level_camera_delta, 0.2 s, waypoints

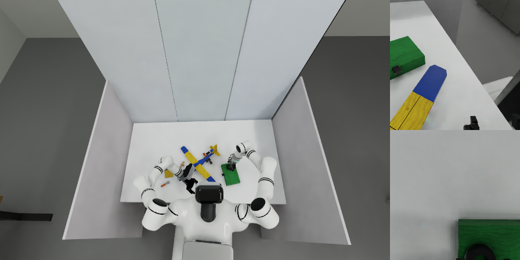R 230 1449 455, -12 99 -3, 21 -1 -98, 55. L -24 1425 286, 55 75 -37, -41 -14 -90, 56. Camera 1522, -2 89 46, 100 2 0

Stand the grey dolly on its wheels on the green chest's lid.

R500500500500500500501 L507489521499486507501
